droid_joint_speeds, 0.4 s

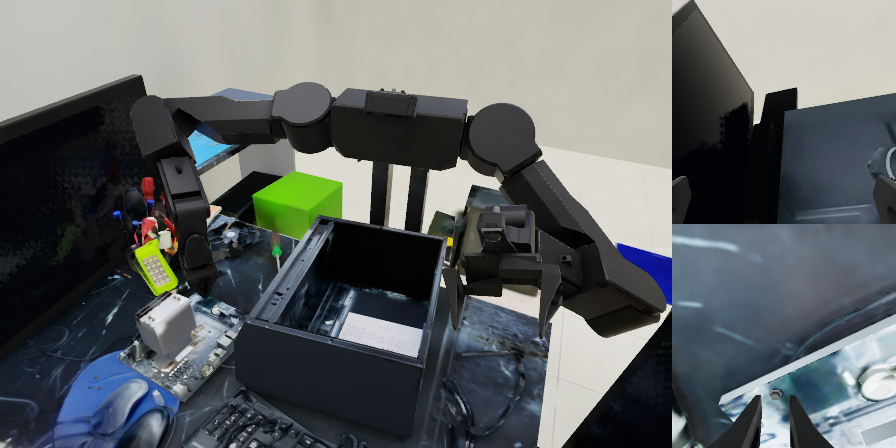R joints -60 80 92 -119 29 65 -6, 342 -394 33, 0 0 -100, 67 74 0, 15. L joints 39 -43 -38 136 11 36 -81, 539 217 333, 96 -2 -28, -10 -95 -29, 99. Torso joints 40. Base. Camera 959 139 744, -78 -26 -56, -31 95 0

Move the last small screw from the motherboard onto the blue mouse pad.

[0.04, -0.02, 0.00, 0.03, -0.02, -0.03, 0.05, 0.85, 0.00, 0.00, 0.00, 0.00, 0.00, 0.00, 0.00, 0.01, 0.000, 0.000, 0.000, 0.000]
